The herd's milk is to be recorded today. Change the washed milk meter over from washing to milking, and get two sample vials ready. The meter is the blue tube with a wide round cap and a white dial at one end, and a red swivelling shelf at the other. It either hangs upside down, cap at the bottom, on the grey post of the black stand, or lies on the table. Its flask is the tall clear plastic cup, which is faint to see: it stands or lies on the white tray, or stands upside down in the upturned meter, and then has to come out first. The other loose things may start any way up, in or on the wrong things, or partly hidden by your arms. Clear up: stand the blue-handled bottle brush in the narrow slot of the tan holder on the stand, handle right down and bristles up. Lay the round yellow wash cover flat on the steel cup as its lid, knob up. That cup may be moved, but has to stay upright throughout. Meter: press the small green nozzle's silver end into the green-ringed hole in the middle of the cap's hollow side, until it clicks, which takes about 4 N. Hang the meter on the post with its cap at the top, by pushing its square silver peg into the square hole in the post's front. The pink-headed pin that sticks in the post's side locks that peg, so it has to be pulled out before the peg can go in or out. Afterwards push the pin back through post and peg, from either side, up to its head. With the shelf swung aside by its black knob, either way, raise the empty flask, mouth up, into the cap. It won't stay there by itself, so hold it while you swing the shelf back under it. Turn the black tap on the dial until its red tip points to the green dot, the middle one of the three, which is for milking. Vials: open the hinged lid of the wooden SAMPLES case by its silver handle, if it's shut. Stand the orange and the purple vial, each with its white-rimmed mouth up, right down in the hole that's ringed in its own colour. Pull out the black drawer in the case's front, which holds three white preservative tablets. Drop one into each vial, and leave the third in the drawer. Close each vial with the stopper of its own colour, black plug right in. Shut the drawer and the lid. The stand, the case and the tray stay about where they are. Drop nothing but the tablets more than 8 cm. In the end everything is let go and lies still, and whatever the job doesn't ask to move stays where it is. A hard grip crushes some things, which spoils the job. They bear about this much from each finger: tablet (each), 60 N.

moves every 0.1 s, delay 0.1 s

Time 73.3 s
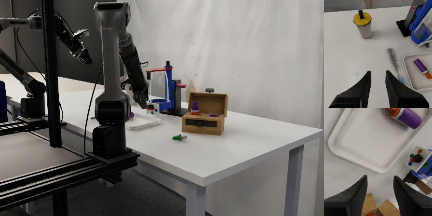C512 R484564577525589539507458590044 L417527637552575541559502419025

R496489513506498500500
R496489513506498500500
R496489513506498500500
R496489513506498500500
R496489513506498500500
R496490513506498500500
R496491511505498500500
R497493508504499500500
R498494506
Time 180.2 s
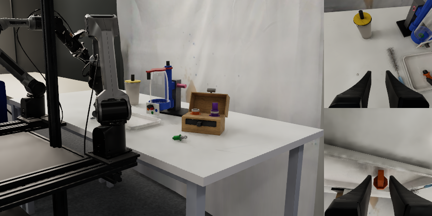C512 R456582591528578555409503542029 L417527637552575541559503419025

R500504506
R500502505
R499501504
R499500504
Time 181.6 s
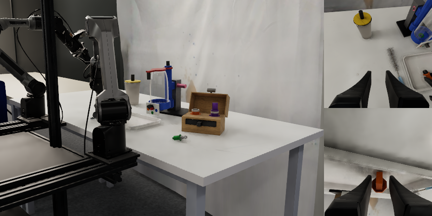C512 R456584592527578556409502542029 L417527637552575541559503419025

hold
R500500501500500500471
R500500501500500500471
R500500500500500500486
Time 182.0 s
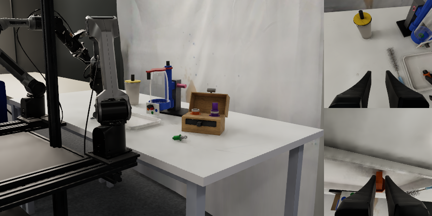C512 R456584592527578556409502542012 L417527637552575541559503419025

R500500500500500500491
R500500500500500500491
R500500500500500500491
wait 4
R500495500
R500489500
R501480500
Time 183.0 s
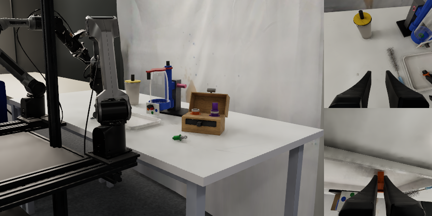C512 R456583592527578556409502542009 L417527637552575541559503419025

R502470500501501501492
R508469502503505504492
R513471503505508507492
R518476504506512510492
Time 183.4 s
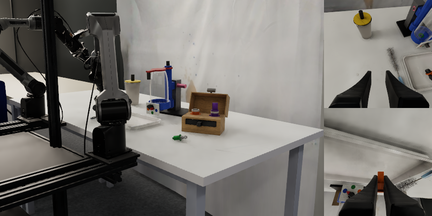C512 R457576593526578556410499543009 L417527637552575541559503419025

R519479505508514513492
R517482505509514515492
R515483504510515517491
R513484502510515518491
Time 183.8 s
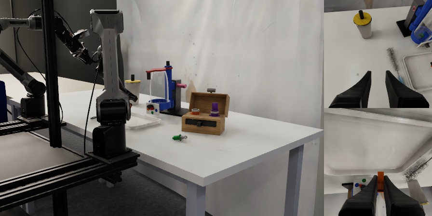C512 R464570595526577559419484556010 L417527637552575541559503419025

R513486500509515517491
R512486500508515517491
R512486499508515517491
R512486499509515518491
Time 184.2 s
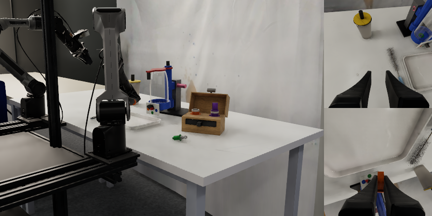C512 R469566596523575562433465566010 L417527637552575541559503419025

R512486499509516519491
R512486499509516518491
R512485499509515518491
R513485498509516518491
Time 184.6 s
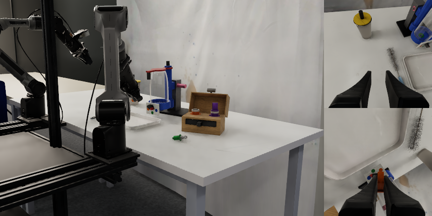C512 R473562596521573566453449572010 L417527637552575541559503419025

R513485498509515518491
R513485499510516518491
R513485499510516518491
R514485498510516518491
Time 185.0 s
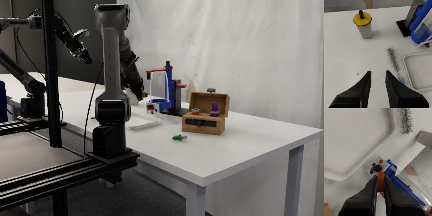C512 R479558596520570569477435572010 L417527637552575541559503419025

R515484498510515517491
R516484498510514517491
R516484498510514517491
R516484497510515517491
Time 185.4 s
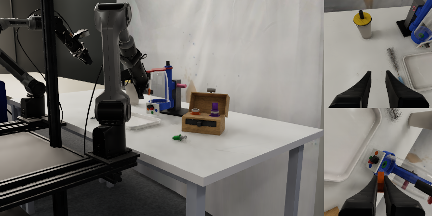C512 R485554595521566572501426567010 L417527637552575541559503419025

R517484497510516517491
R517485496510516517491
R518485496510516517491
R518486495511516518491
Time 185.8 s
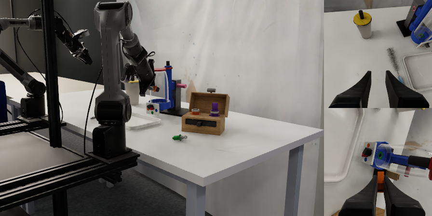C512 R491550594524562574525422558010 L417527637552575541559503419025

R518486495511515518491
R519486495512515517491
R519486494512515517491
R519487493511516517491
